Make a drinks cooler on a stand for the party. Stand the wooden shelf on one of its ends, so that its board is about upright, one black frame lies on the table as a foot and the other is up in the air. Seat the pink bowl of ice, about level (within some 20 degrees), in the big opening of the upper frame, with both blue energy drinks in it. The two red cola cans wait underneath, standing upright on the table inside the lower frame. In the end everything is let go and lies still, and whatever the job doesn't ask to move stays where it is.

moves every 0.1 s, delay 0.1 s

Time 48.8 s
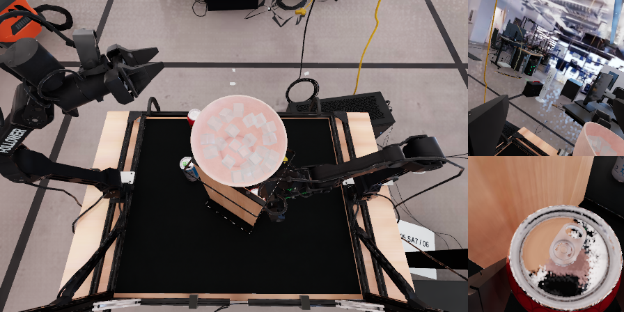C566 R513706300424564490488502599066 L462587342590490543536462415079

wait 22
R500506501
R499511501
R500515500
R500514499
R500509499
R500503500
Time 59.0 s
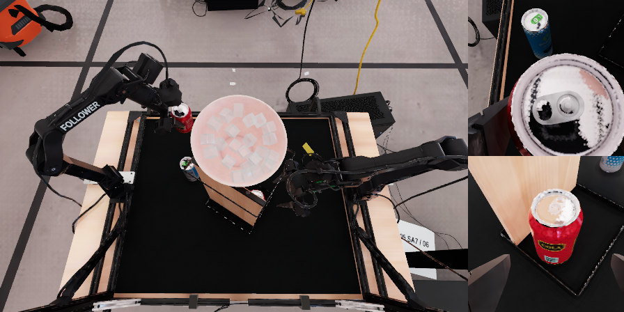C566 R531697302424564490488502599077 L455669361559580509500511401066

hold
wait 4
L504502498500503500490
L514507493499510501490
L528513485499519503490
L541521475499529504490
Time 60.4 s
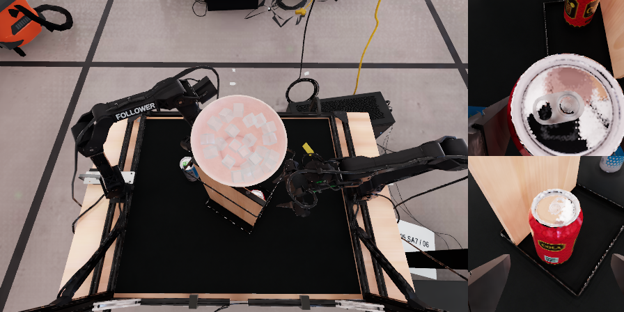C566 R531697302424564490488502599077 L486689337541582461427503432066

L531541440494536499490
L522537446495530498490
L514529458496522498490
L507517474497514499490
L503506491498505500490
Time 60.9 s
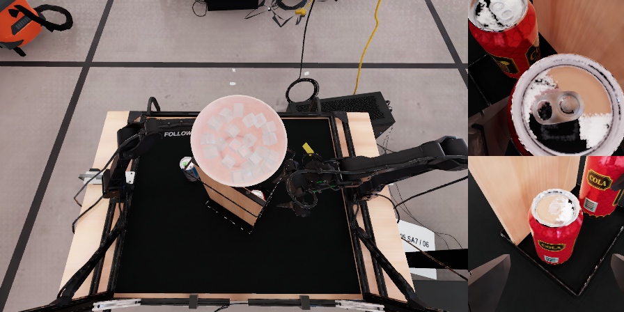C566 R531697302424564490488502599077 L497705314520578440405502470066

L500501498
hold
hold
hold
hold
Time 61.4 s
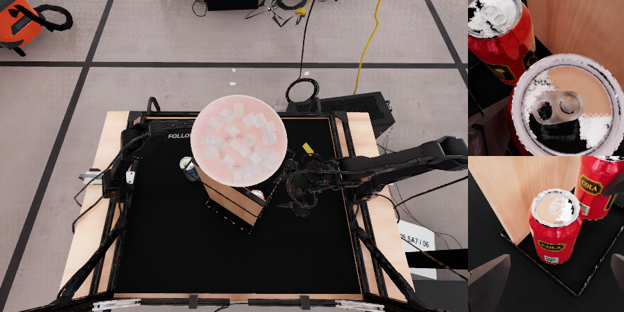C566 R531697302424564490488502599077 L497706313518577439404501473066

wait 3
L500506500
L500512500
L501514500
L501514500
L500508501
L500502501
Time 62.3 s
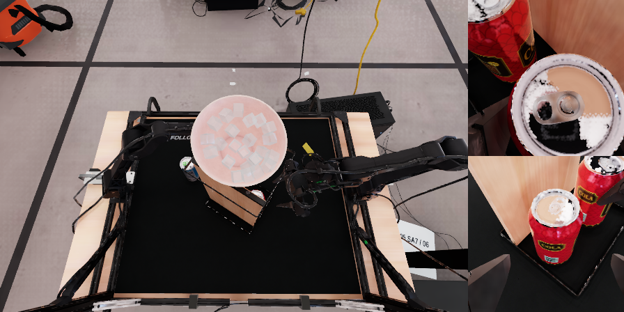C566 R531697302424564490488502599077 L497711313518577439404501473066

L500501500500500500514
L499503500500500501512
L497494507500500501510
L495486514
L493477521
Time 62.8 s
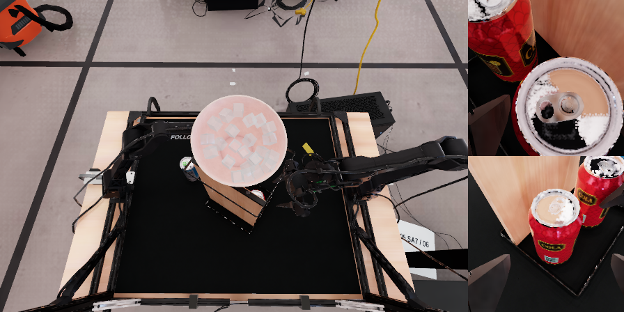C566 R531697302424564490488502599077 L497709314518577438404501472077

L492473523
L486473519503496499500
L479475514505492499500
L475478508506488499500
L473477506506485499500
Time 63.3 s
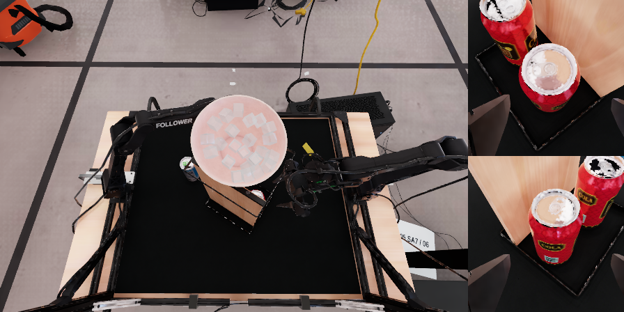C566 R531697302424564490488502599077 L488694323525579444407504464077

L472477505505484498500
L473476505505484497500
L475476504504486497500
L478477503504487497500
L487487502502492499500
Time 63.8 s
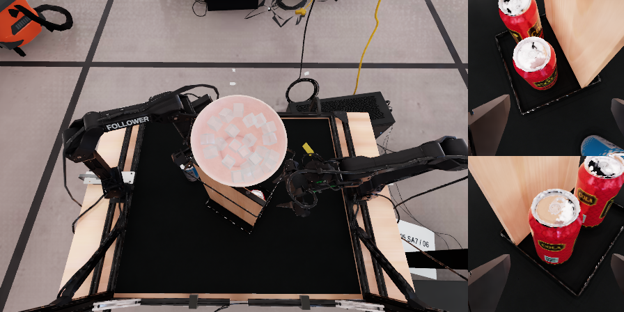C566 R531697302424564490488502599077 L475681325542581459419513442077

L496497502501497500500
L500502501
L499502501
L499502501
L500502501
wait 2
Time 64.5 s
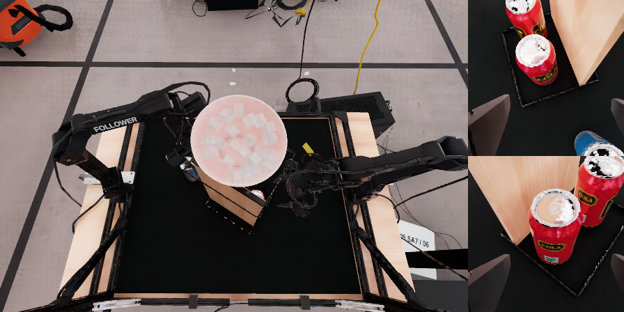C566 R531697302424564490488502599077 L474680325543581461421513440077

hold
L497501501500498500500
L489503504498493500500
L480507509497485500500
L471511511495478501500
L466516510494475501500
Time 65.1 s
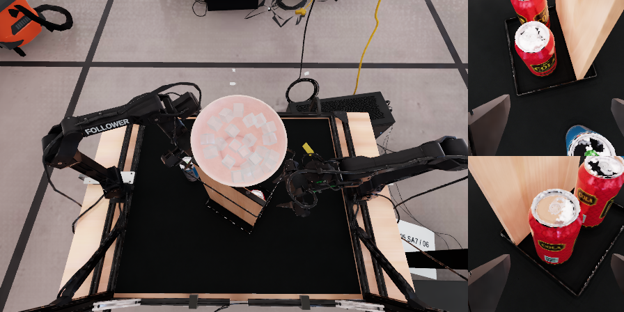C566 R531697302424564490488502599077 L468682327548581466430511429077

L464521510493474500500
L465523507493474499500
L470523506493477499500
L477520503494482499500
L486514502497488499500
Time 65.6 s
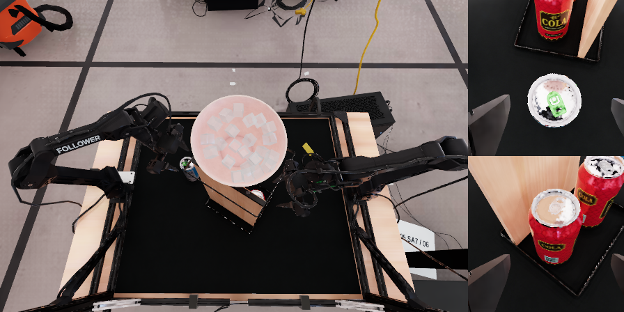C566 R531697302424564490488502599077 L451692331560578480466502406077

L494505500499495499500
hold
hold
hold
hold
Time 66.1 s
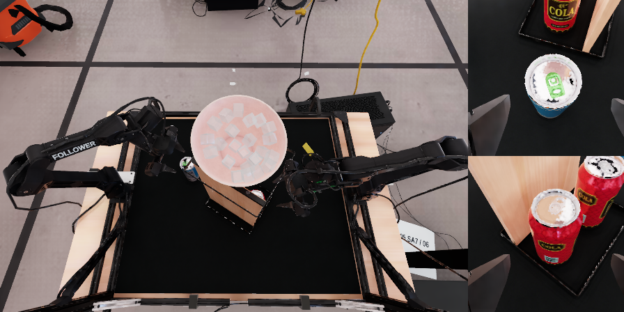C566 R531697302424564490488502599077 L449695331562577483473501404077

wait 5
L505507501500499500500
L509514502500497500500
L511517500
L510514499
L509511498
L506508498
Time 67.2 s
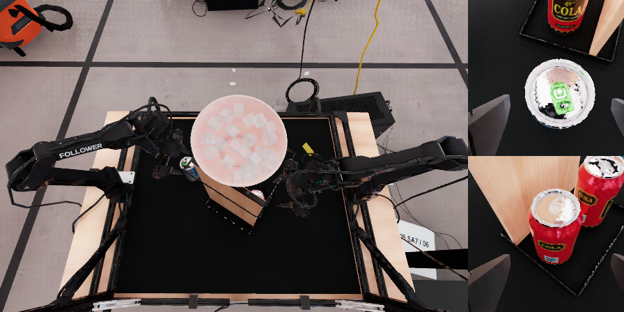C566 R531697302424564490488502599077 L454701331562577485475501403077

L505507499500500500491
L504507499500500500491
L503506499500500500494
L503505499
L503505499
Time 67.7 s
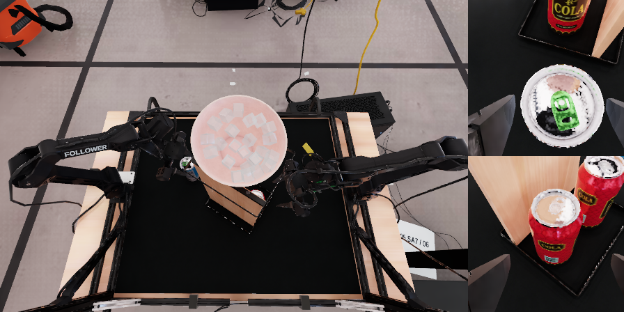C566 R531697302424564490488502599077 L456703330563576485475501403069

L503505499
L503505500
L502503500
L500502500499500501471
L499501499499500501471
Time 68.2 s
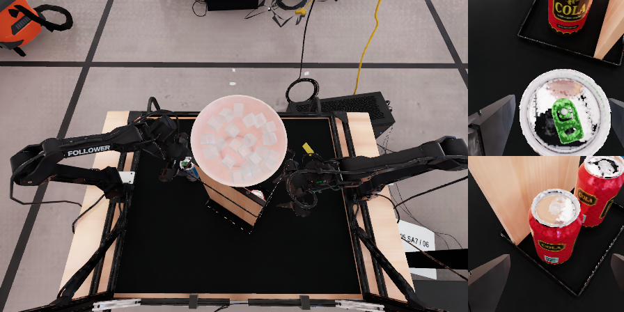C566 R531697302424564490488502599077 L457705330562577485475501403057

L500501500500500500483
L500500500500500500488
L500500500500500500488
L500500500500500500488
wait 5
L501490500
L501479500
L497467502502498496490
